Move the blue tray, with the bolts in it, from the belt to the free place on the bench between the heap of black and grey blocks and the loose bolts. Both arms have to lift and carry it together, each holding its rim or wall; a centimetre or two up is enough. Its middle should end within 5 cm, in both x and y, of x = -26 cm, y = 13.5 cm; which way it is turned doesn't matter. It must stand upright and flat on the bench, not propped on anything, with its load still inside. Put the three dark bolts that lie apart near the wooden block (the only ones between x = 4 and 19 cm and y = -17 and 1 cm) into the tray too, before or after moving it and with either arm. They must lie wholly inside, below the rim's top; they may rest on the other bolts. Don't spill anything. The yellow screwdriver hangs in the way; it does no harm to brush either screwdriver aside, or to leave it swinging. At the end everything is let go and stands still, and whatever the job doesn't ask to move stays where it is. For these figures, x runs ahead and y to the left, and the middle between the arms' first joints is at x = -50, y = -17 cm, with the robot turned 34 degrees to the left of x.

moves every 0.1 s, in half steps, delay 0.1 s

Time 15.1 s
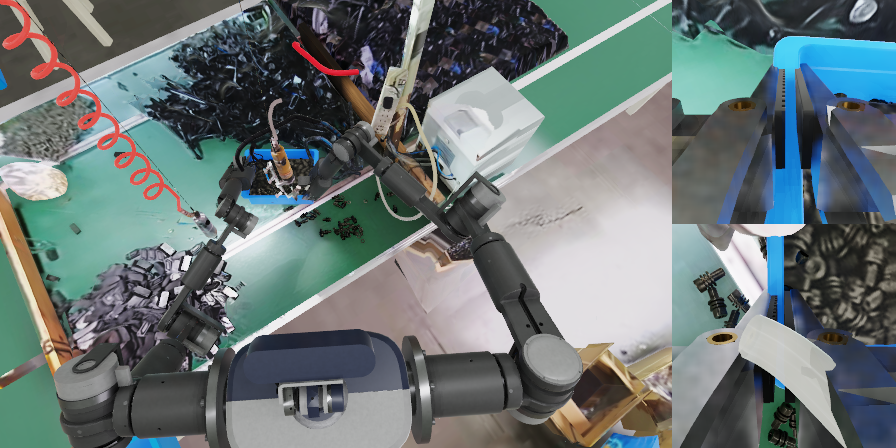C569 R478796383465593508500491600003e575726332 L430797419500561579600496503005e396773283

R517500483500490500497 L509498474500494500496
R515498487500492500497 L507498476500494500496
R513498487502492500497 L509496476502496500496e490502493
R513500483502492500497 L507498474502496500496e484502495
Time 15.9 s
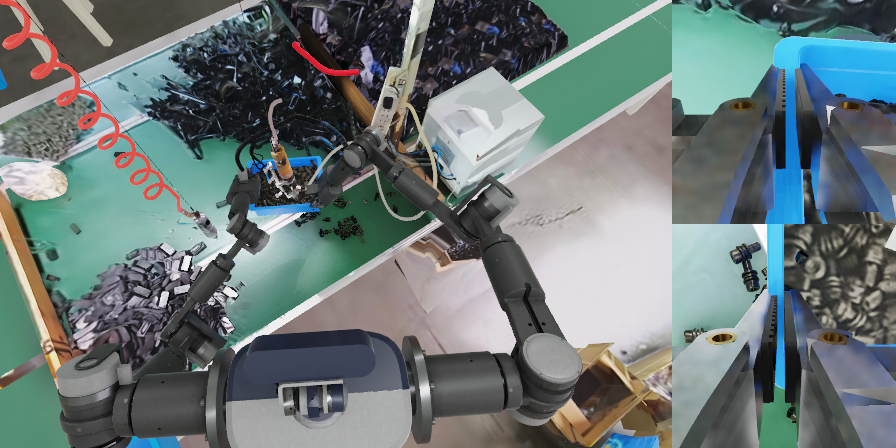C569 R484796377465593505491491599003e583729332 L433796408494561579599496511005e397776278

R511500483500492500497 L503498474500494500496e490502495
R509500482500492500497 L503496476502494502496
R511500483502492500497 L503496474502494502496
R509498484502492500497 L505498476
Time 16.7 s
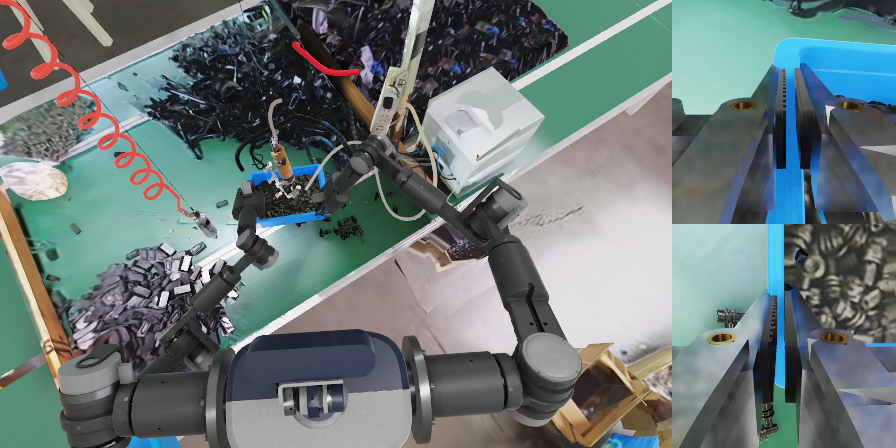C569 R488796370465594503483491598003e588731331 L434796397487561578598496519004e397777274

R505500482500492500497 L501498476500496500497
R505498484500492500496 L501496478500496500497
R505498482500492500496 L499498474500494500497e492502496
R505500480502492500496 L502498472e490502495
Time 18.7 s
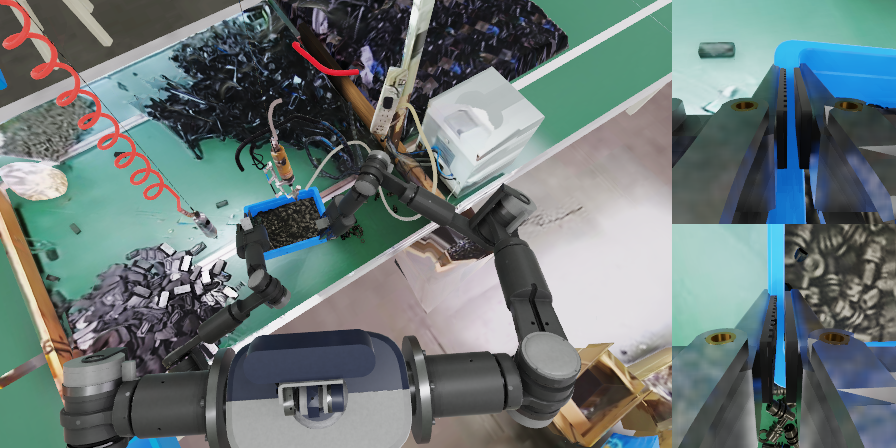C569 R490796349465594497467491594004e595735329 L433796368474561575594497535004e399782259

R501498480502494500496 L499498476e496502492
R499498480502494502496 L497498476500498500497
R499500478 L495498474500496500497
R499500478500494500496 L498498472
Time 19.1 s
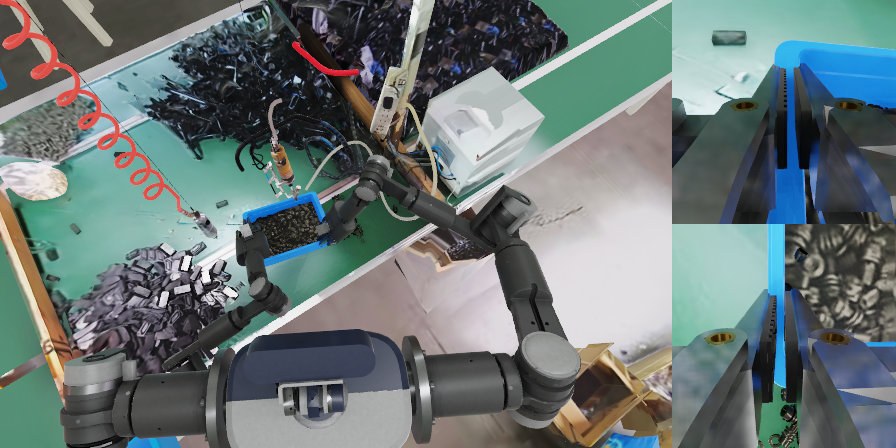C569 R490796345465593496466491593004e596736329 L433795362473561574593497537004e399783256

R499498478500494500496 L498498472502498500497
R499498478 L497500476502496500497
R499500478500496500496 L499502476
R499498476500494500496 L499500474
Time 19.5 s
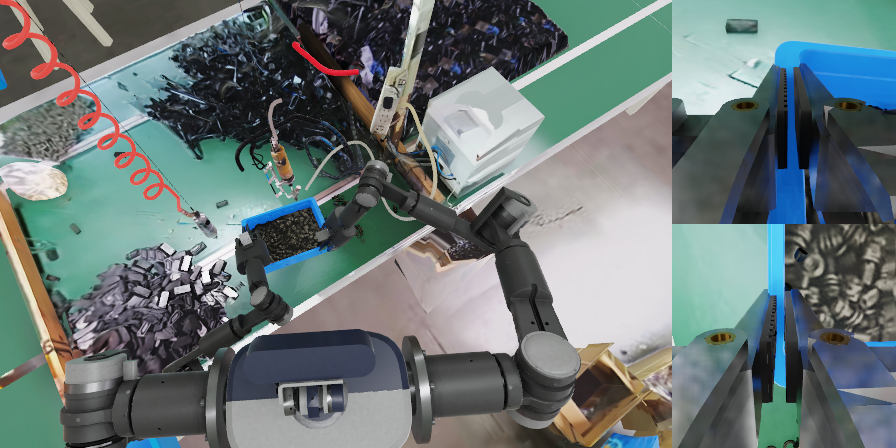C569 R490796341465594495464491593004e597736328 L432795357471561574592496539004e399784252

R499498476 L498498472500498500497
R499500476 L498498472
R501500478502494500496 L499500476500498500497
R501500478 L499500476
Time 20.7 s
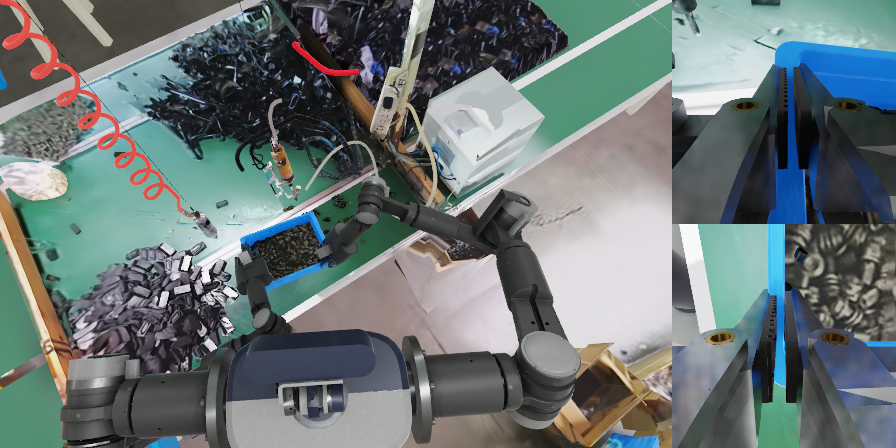C569 R491798329465594494461491592004e599737328 L433797343469561573591496542003e401785242

R501504490 L499504490
R501506490 L498506492
R500508492 L500508494
R500508494e506492502 L500508496
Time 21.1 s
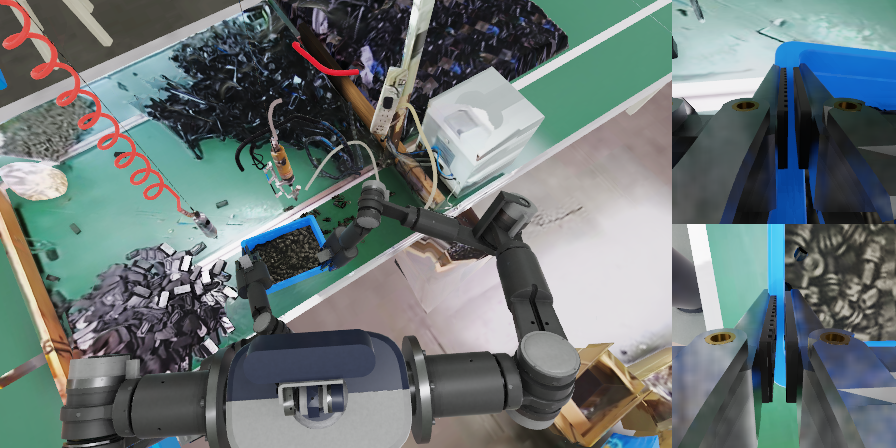C569 R491799327465594494460491591004e599738327 L433798341469561573591496542003e400785240

R500506496e508490504 L498506496
R502506498 L498506496
R502506496 L498506498e509500486
R502504496 Le511500487
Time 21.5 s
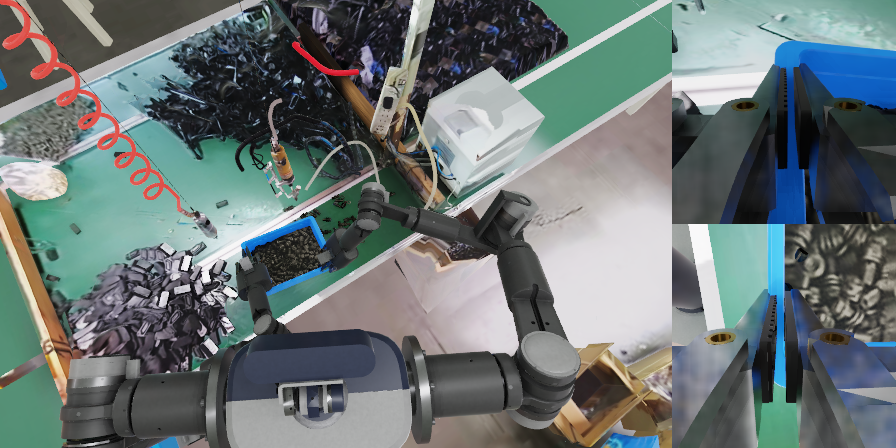C569 R491800327465594494460491591004e600737328 L433799341469560574591495542004e400785238

R500504498 L500504498
R500504498 L500504500
R500504498 L498504500
R500504500 L500504500
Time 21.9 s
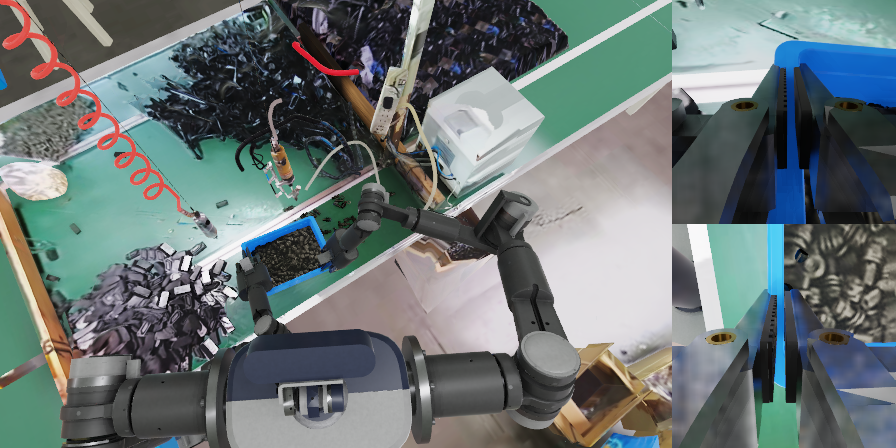C569 R491801327465594494460491591003e600737328 L433800341469561573591495542004e400785237

R500504500e504490504 L500506500
R500504498e504488506 L498504500
R500504500 L498504500
R500506500 L500504500
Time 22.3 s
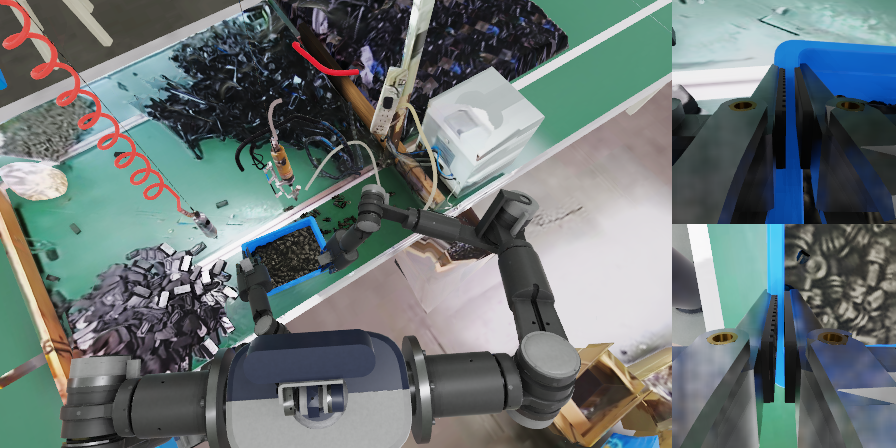C569 R491802326465594494460491591003e600737328 L433801341469561573591496542005e400785236

R500504500 L498504500
R500504498 L498504500
R500506500 L500504500e508500492
R500506500 L500502502e509500490
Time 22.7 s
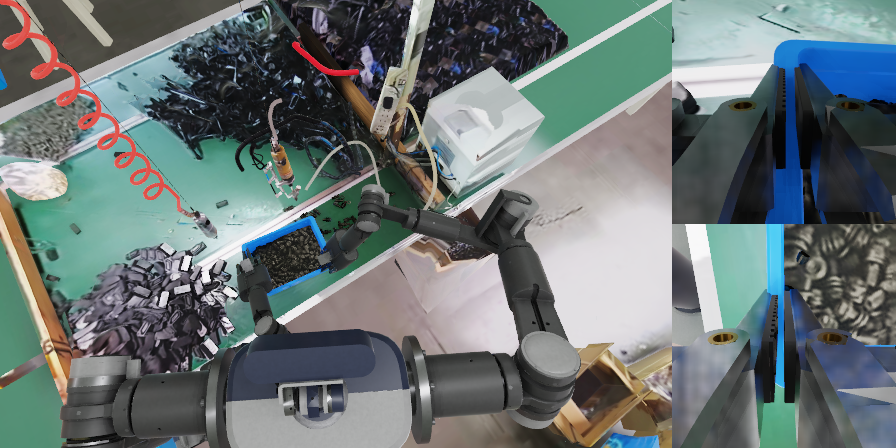C569 R491802327465594494460491591003e600736328 L432802341469560573591496542005e400785236

hold
Re504490504
Re504490504
hold
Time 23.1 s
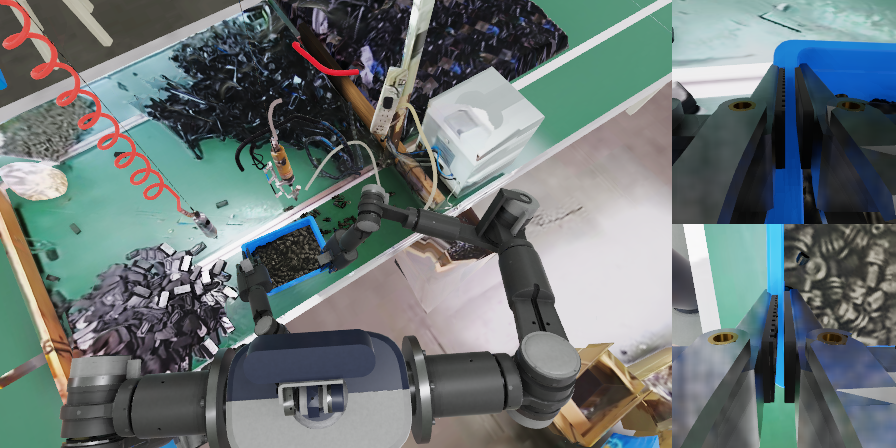C569 R491802327465593494460491591003e601736328 L432803341469561573591496542005e400785235

hold
hold
R500500500500496500540 L498500500500500502526
R502500500500498500540 L498500500500500502526
R502500500500502500533 L500500500500498500521
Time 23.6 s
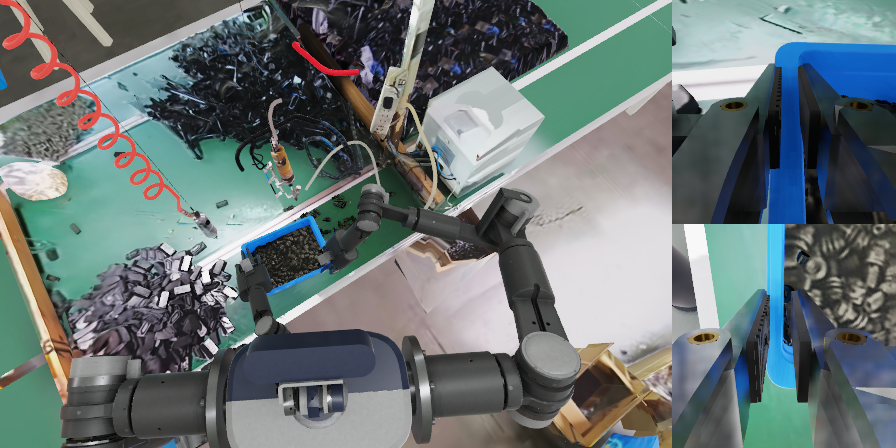C569 R491803327465593494459490591030e601736328 L432802341468560573591497542025e400785235

R500500498500500500513 L502502498500500500505
hold
hold
hold
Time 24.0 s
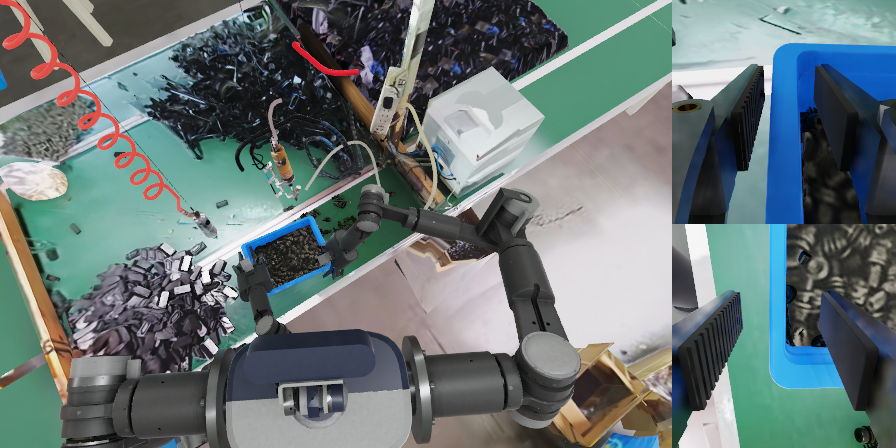C569 R491803327465594494459490591042e601735329 L432802341468560573591497542028e400785235

hold
R500488500 L500488500500500502500
R500476500 L500476500502500506500
R500470502 L502472502502500508500
R498470502 L502472502502500508500
R498470502 L502470502504500506500
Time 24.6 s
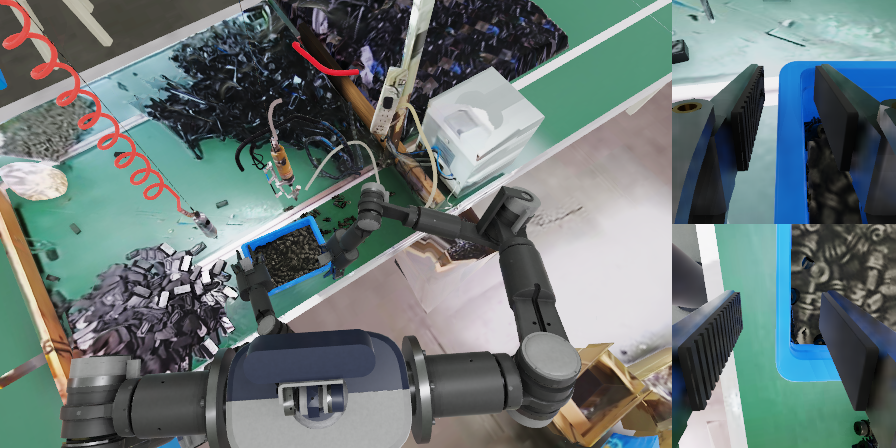C569 R492798326465594493459491591042e600733330 L431797341464558574591502542028e403785237

R498470502 L502472500502500506500
R500472502 L502472500502500506500
R500472502e501472512 L502470502502500506500
R498482502e503476510 L502482502
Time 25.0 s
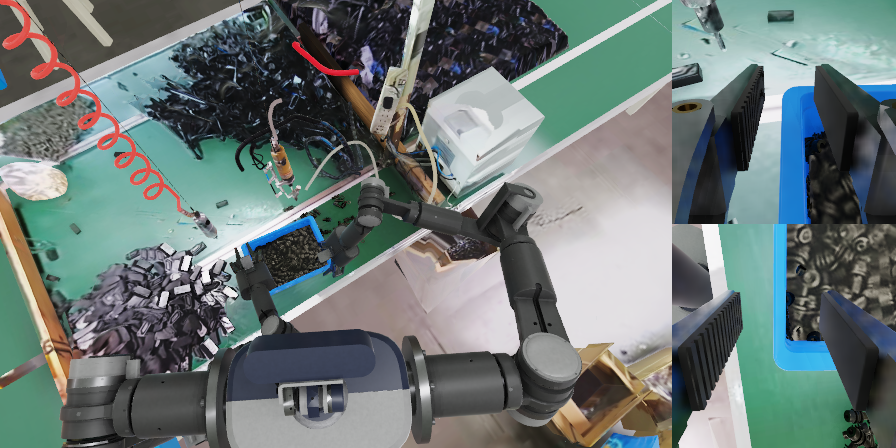C569 R491792326465593493459491591042e600730331 L431791341461555574590506543028e405785239

R500494504 L504494502
hold
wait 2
R513510525509496490500e490488505
R549528587526486467500e461460518
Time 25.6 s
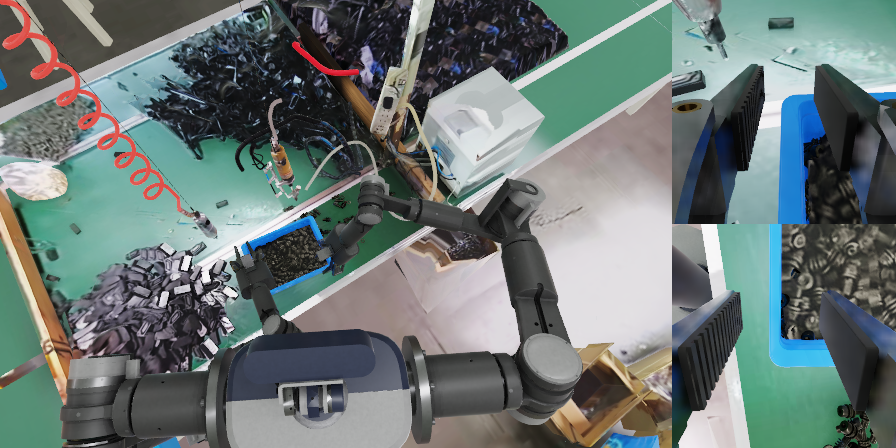C569 R493792328468595495457490590042e597725333 L432790341461555574590506543028e406785240

R592524651543478442500e432426528
R616490683550478427500e416404527
R611450670544484430500e417406519
R570444612529492454500e443436509
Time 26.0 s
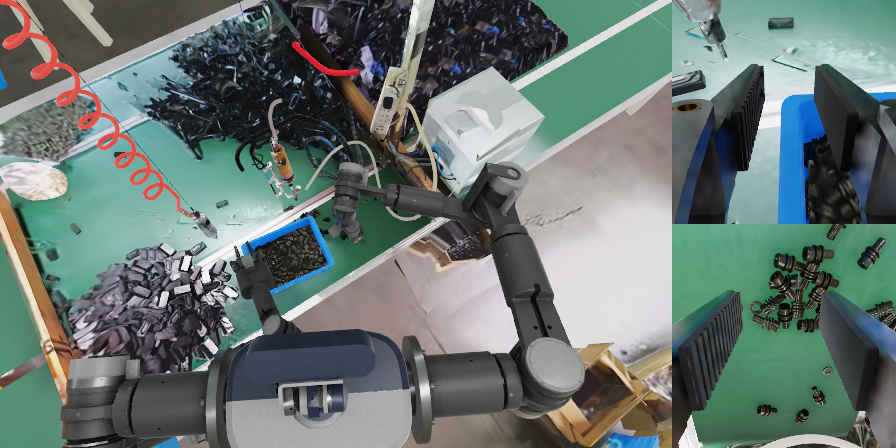C569 R516792363515595526438488578042e586713337 L432790341461555574590506543028e406785240

R522472543511498483500e476472503
R500494506
hold
hold
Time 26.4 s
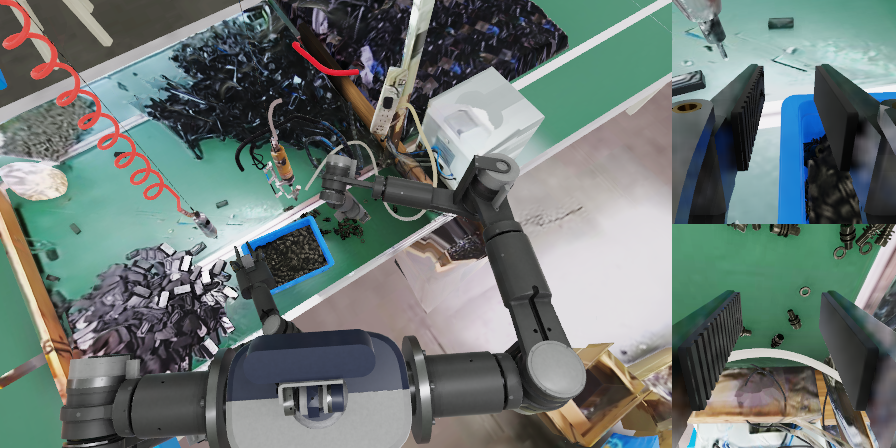C569 R520788370522592531437489577042e580707338 L432790341461555574590506543028e406785240

hold
R503514512502500496500e494506498
R518552541507500488500e482522493
R538590566509498478500e469542488
R560610579512496471500e459554482
R570604580512494467500e457556478
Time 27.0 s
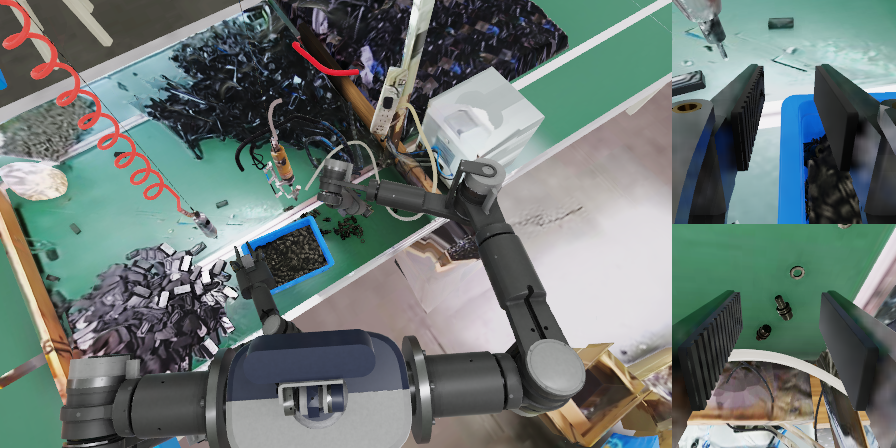C569 R527803384534585539434492575042e576713336 L432790341461555574590506543028e406785240

R567582564510494468500e459548478
R542550536507496478500e473530484
R516520509502498492500e488512493
R502504498
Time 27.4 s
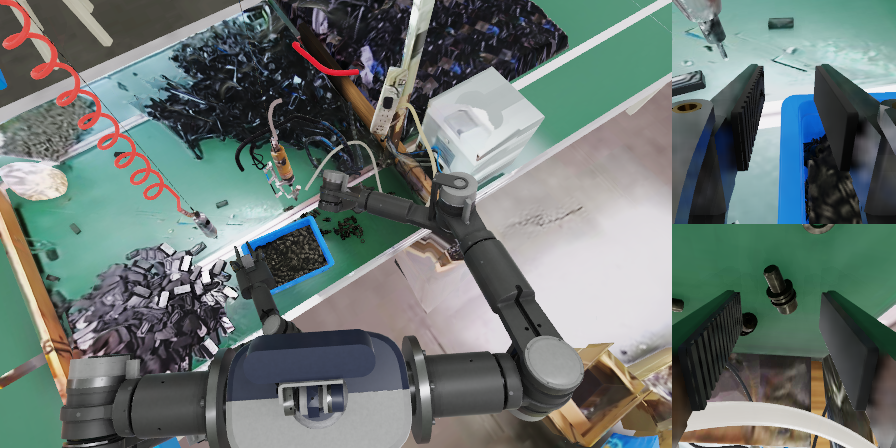C569 R537815393546577545431500572042e570720333 L432790341461555574590506543028e406785240

hold
hold
hold
R500500500500500500466
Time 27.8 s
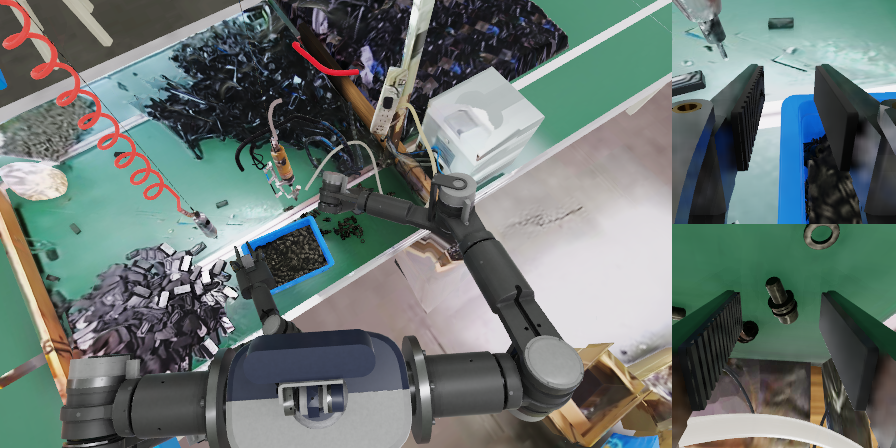C569 R537815393546577545430500572042e570721333 L432790341461555574590506543028e406785240

R502500502500500500466
R502500502500500500477
hold
hold
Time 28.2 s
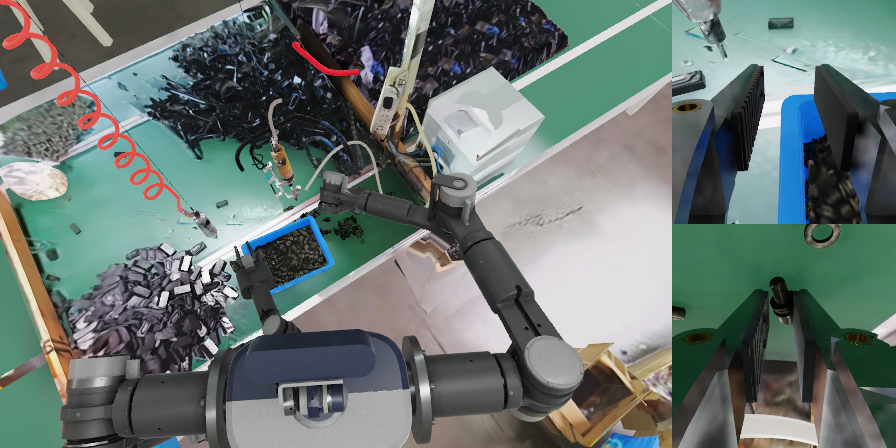C569 R537815393546577545430499572013e569720333 L432790341461555574590506543028e406785240

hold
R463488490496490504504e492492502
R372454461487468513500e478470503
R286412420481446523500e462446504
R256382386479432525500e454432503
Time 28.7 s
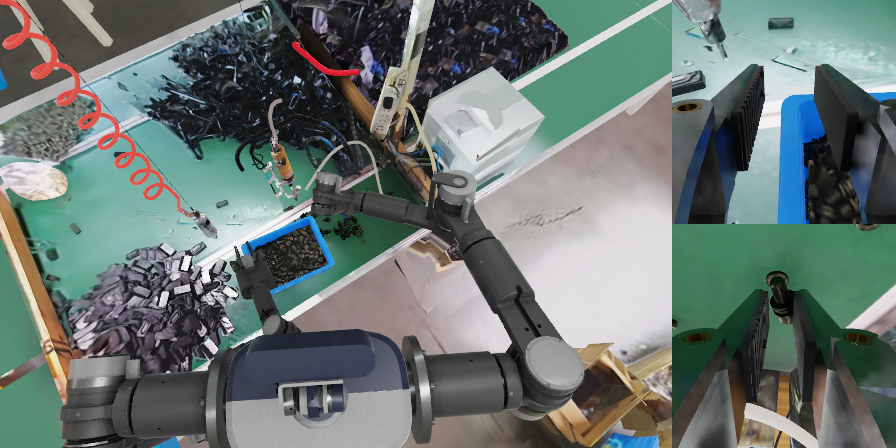C569 R513807383529585545416499555013e566715333 L432790341461555574590506543028e406785240

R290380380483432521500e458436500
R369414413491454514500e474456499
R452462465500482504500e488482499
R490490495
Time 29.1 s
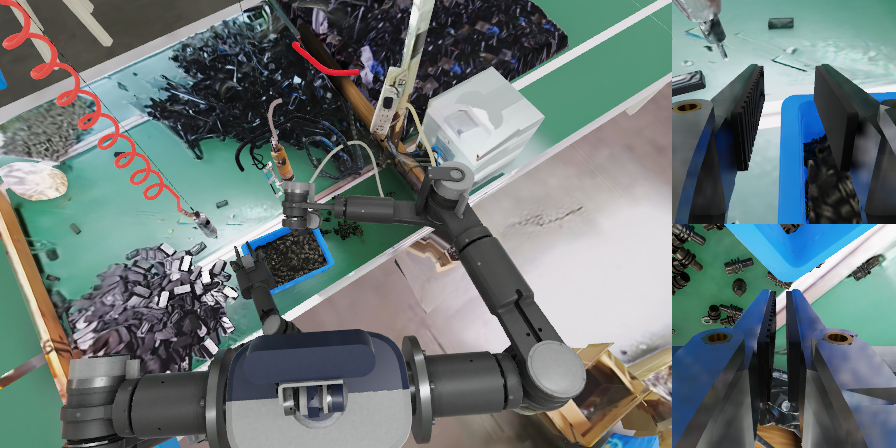C569 R483789366504590543403493524005e560706333 L432790341461555574590506543028e406785240

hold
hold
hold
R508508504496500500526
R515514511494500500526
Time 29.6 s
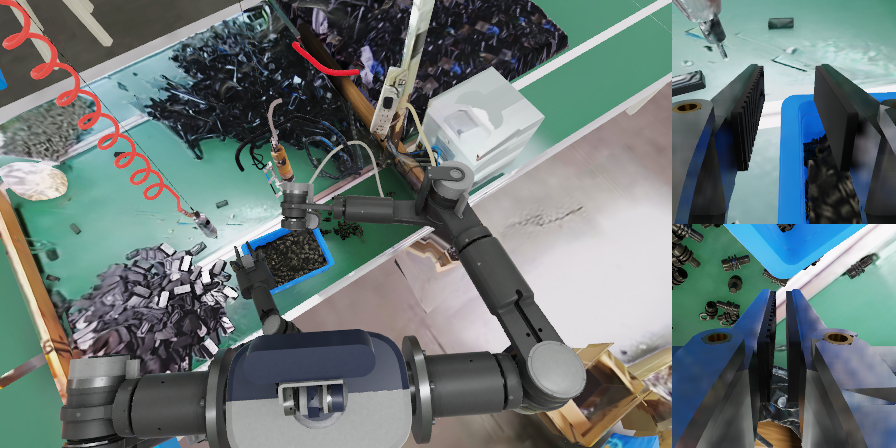C569 R483789366504590543403494523014e560706333 L432790341461555574590506543028e406785240

R521516515494502500517
R521516515494502500500
R521518513494502500500
R519516513494502500500e520520501
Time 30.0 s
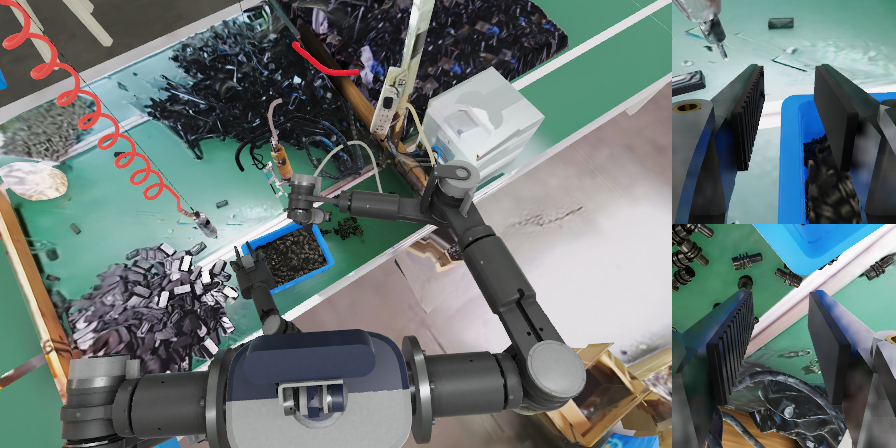C569 R487793369505592539403495524030e563707334 L432790341461555574590506543028e406785240

R517514513e518522501
R512512505496502502500
R512510505496500500500
R512510509496500500500
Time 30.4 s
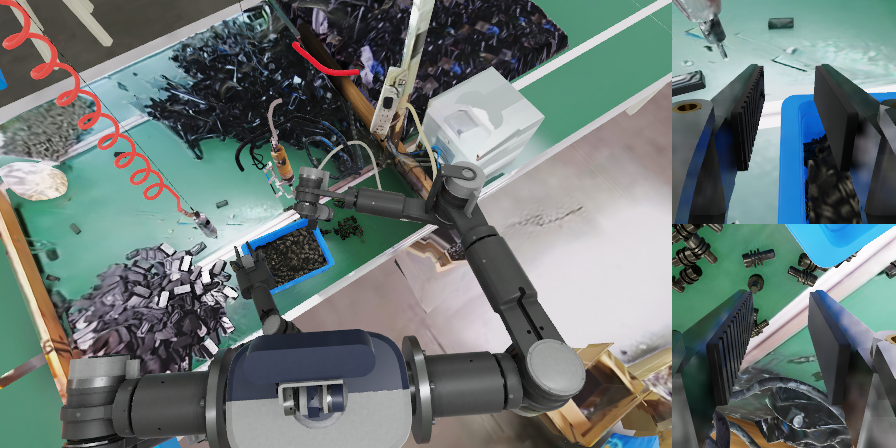C569 R490795371505593536403496524030e566710335 L432790341461555574590506543028e406785240

R512510509
R512510509496502500500
R510508507
R510508507496500500500
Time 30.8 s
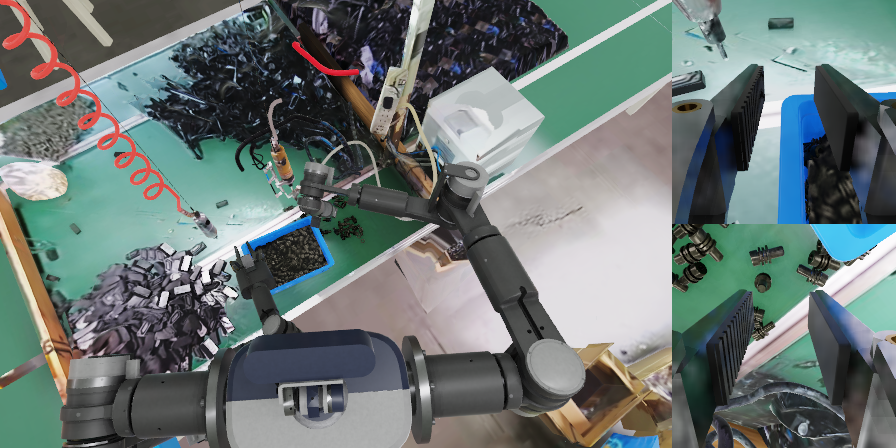C569 R492797372505594534403496525030e568711335 L432790341461555574590506543028e406785240

R508506506
R508506506
R506506502e504514498
R506506502498502500500e504514498
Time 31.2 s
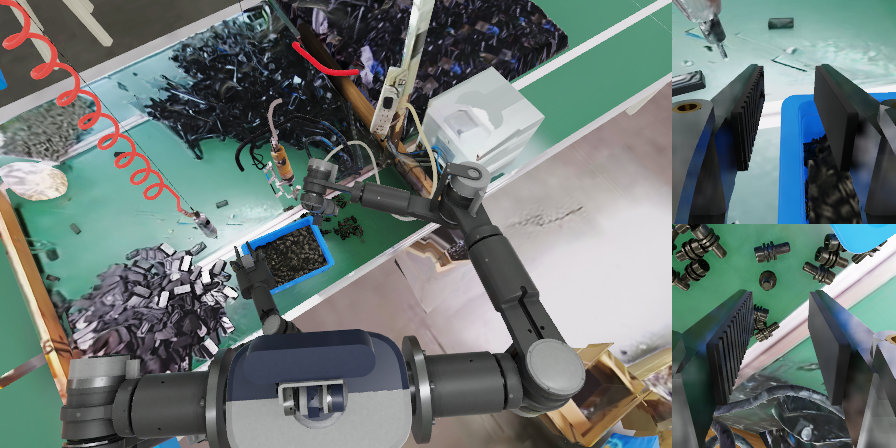C569 R494798374505594533403497525030e569712335 L432790341461555574590506543028e406785240

R504506502
R506504504
R504504502498500500500
R504504502
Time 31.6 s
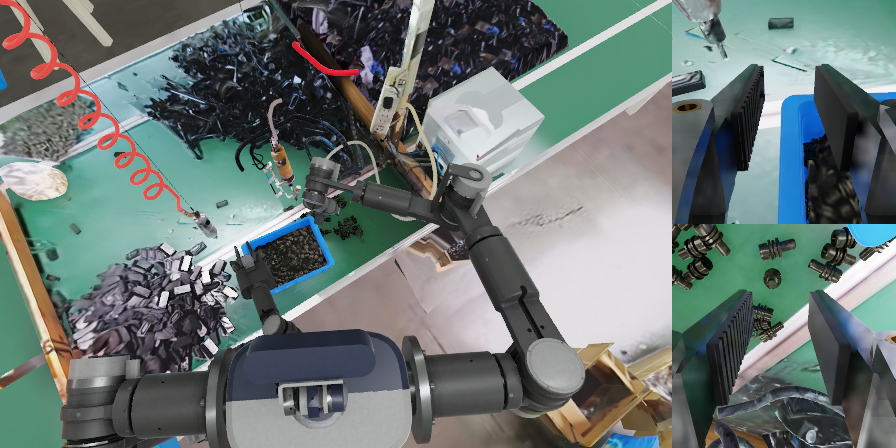C569 R494799374505595531403497525030e570713335 L432790341461555574590506543028e406785240

R504502502
R504502502
R504504502498500500500
R504504502
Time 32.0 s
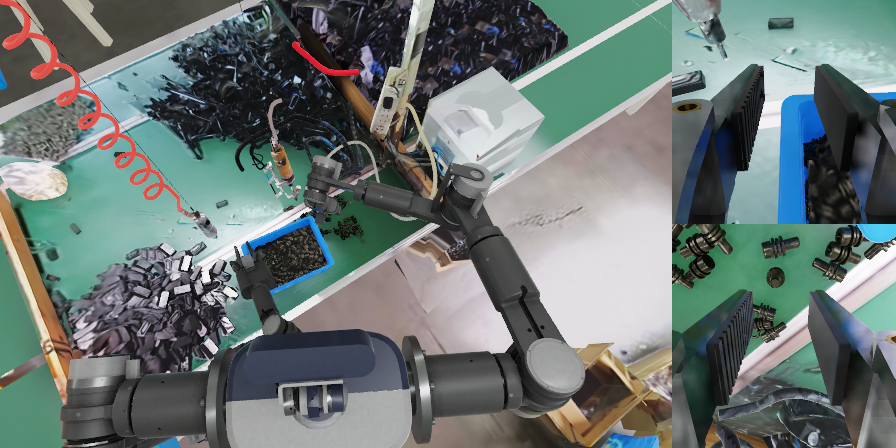C569 R495799374505595531403497525030e570713335 L432790341461555574590506543028e406785240

R504502502
R502502502
R502504502498500500500
R504504502e500512496
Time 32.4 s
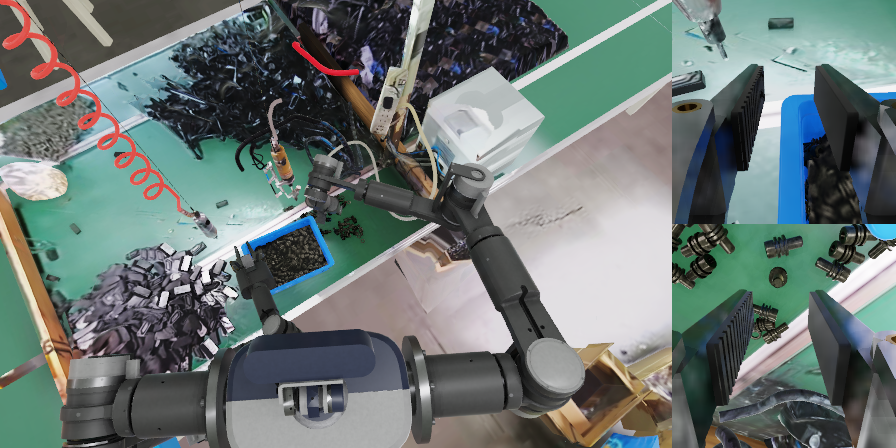C569 R496800375505595530403498525030e571714335 L432790341461555574590506543028e406785240

R504502502e502514496
R502504500
hold
hold
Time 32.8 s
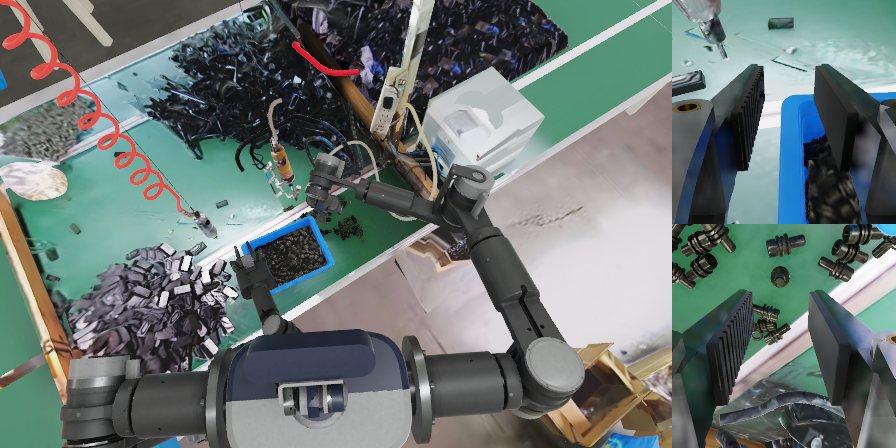C569 R496801375505595529403497525030e571716334 L432790341461555574590506543028e406785240

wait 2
R500518504496496500500e498508498
R501560514490488499500e496524492
R505592518488482499500e497536488
R509578511492488500500e499532490
R508536502e500516494
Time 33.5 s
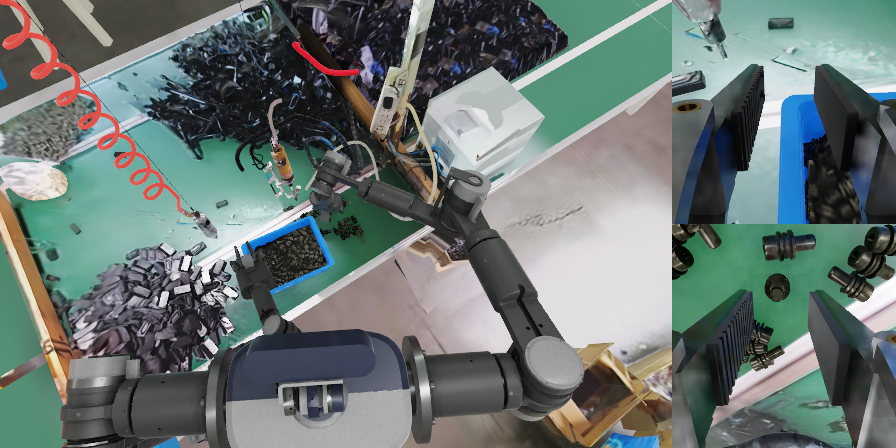C569 R497815379503597524401499515030e571720333 L432790341461555574590506543028e406785240

R502510500
hold
hold
hold
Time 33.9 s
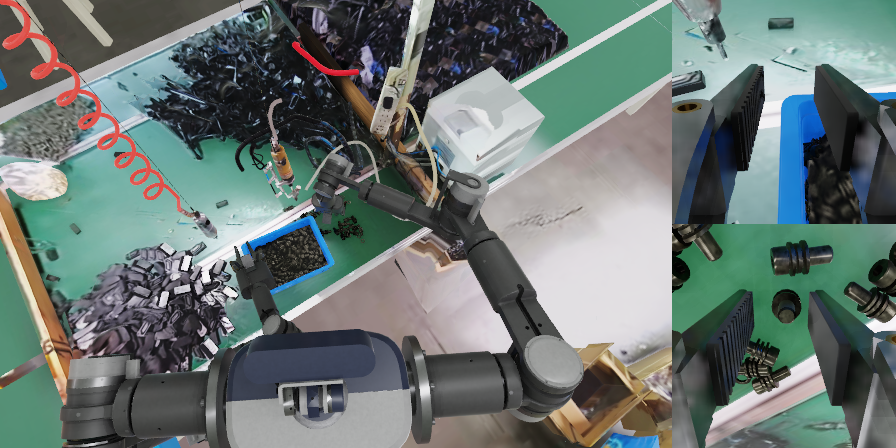C569 R498816379503597523401499515030e571722332 L432790341461555574590506543028e406785240

R498500500500500500478
R496500500500500500478
R496502500500500500487
hold
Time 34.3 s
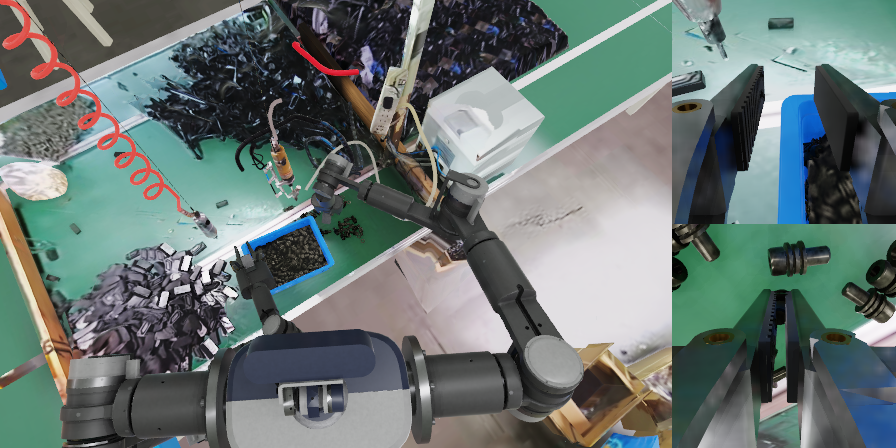C569 R497816379503597523401499515007e570722332 L432790341461555574590506543028e406785240

hold
hold
hold
R490480499500492502500e506492504
R470432494504472508500e525470515
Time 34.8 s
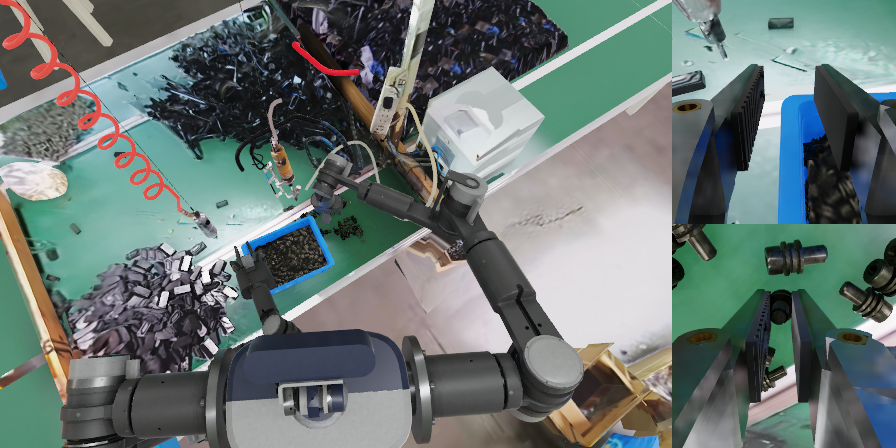C569 R496816378502597523401499512011e572720333 L432790341461555574590506543028e406785240

R455382483507452512500e549448525
R461356474511444513500e559434527
R474366468513448511500e557438521
R491410477510466505500e539456512
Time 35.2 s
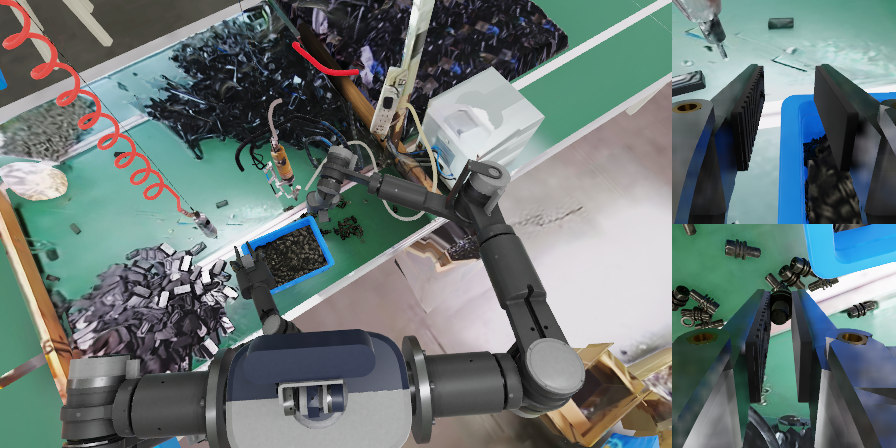C569 R487789371483595526404490473011e579712337 L432790341461555574590506543028e406785240

R500464492504488502500e516482505
R500492500
hold
hold
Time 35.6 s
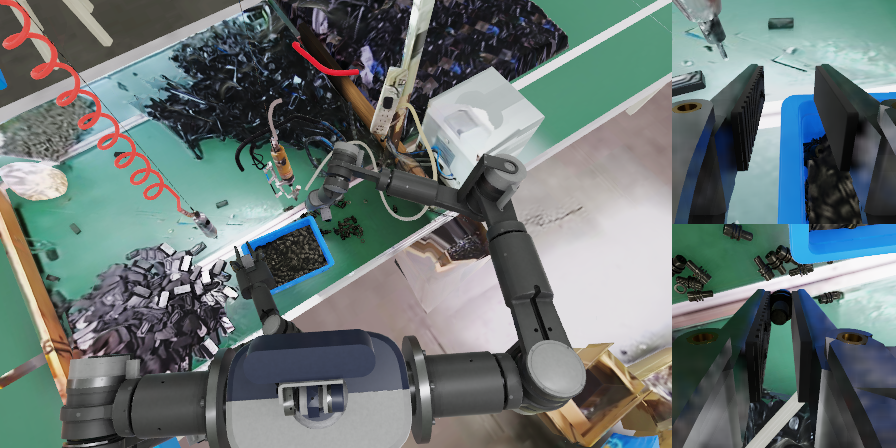C569 R487784370481594527406490467011e583709338 L432790341461555574590506543028e406785240

hold
R481526481506484498500e494512498
R438580430520444499500e486540491
R411614371528416500500e483558485
R431592368520432501500e485550485
R472540430506472500500e492524494
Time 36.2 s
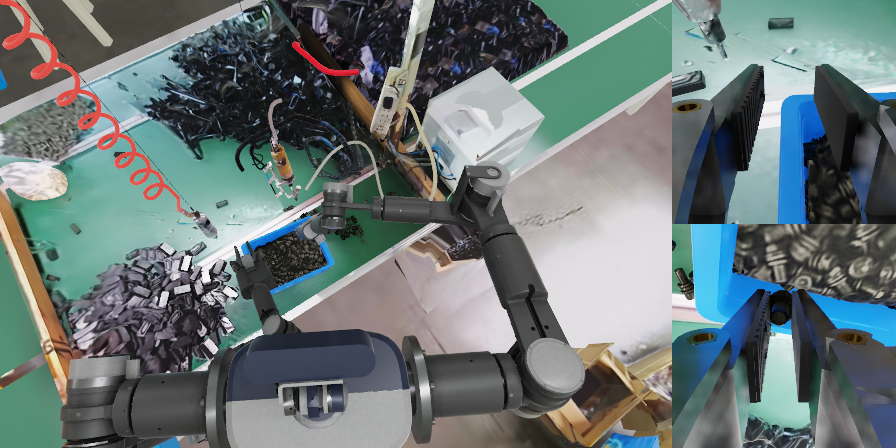C569 R474800354468590530428498431011e581714336 L432790341461555574590506543028e406785240

R497510482
hold
hold
hold
R500490502500500500533
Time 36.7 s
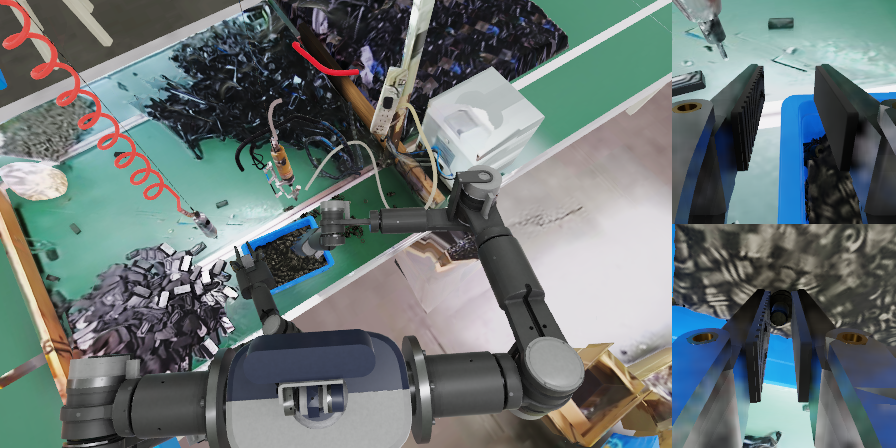C569 R472803348466590529433499426011e580717336 L432790341461555574590506543028e406785240

R500480500500500500533
R498486500500500500523
R498496502500500500506
hold
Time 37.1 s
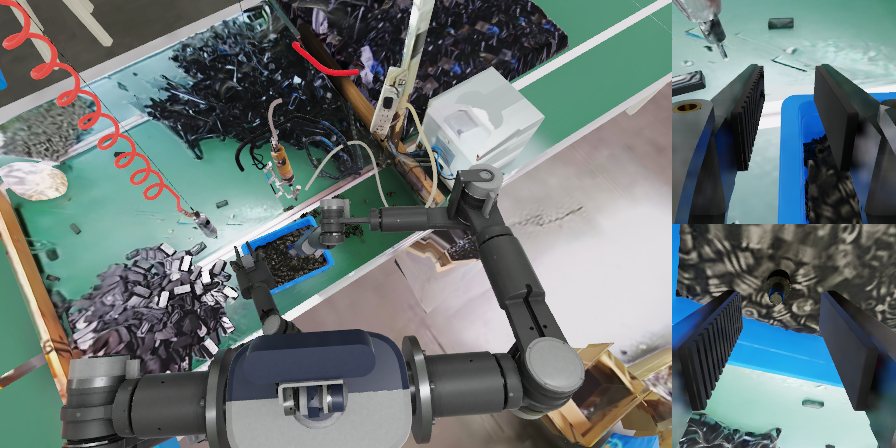C569 R471801348466590529433499426042e581716336 L432790341461555574590506543028e406785240

hold
R515494489498498498500e512492503
R550482461494492494500e535470510
R596470431491488487500e561444517
R635466413489486483500e579426516
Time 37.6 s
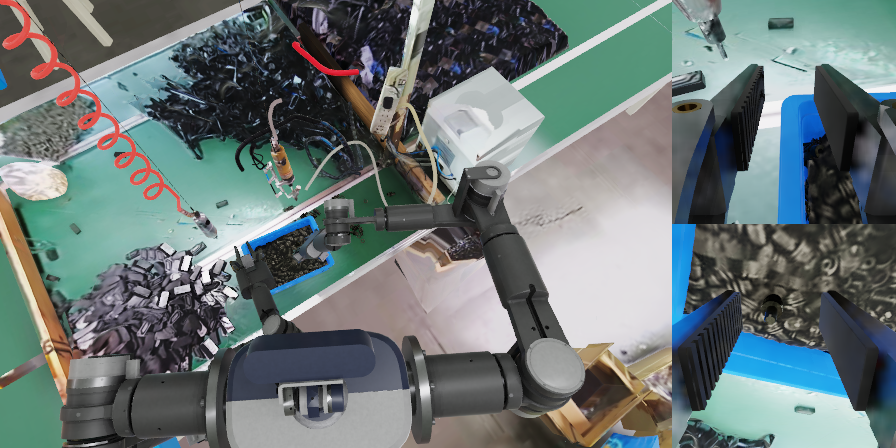C569 R482797339470593522437498422042e587710337 L432790341461555574590506543028e406785240

R651466410489486479500e584420511
R643470422491488479500e570430504
R595478451497492488500e546454501
R537490486e520482499
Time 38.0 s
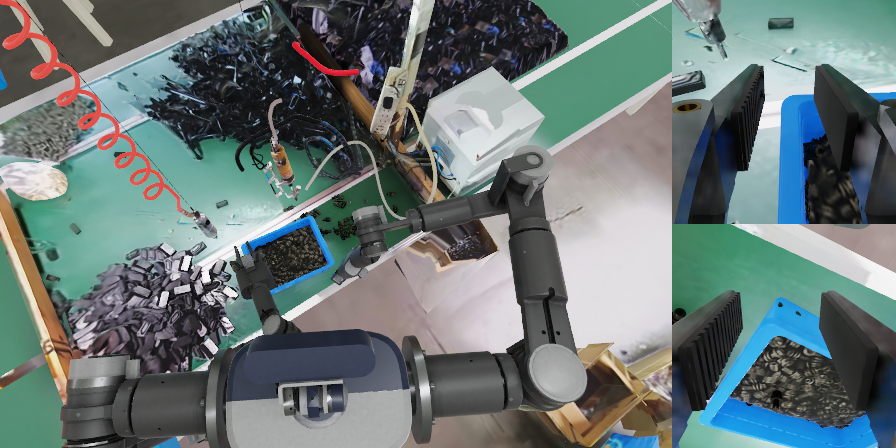C569 R509792322481597513444500417042e599698339 L432790341461555574590506543028e406785240

R506498498
hold
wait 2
R504502506498504502500e510502499
R515510523496512508500e540506494
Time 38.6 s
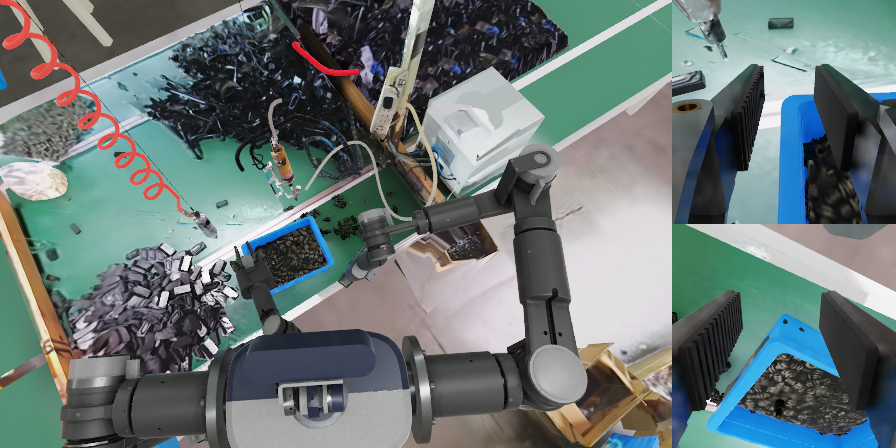C569 R510791322481597514444500417042e603697339 L432790341461555574590506543028e406785240

R532518544493520514500e579510486
R551526563493528518500e610514474
R572530578493536522500e635514457
R593530587495542524500e650512438
